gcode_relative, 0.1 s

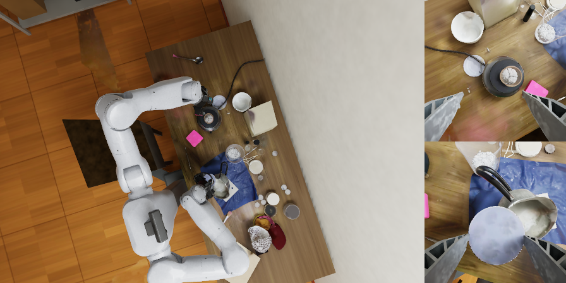R 256 45 149, 32 9 -94, 27 -96 0, 68. L 361 434 244, 23 -12 -97, -45 -89 0, 81. Camera 324 181 1450, 2 5 -100, 95 -31 0

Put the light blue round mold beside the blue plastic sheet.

T1 G91 G1 X-2.6 Y12.9 Z0.3 A-0.4 B-0.5 C0.2 S56.4
T2 G91 G1 X0.0 Y0.0 Z0.0 A0.0 B0.0 C0.0 S82.5
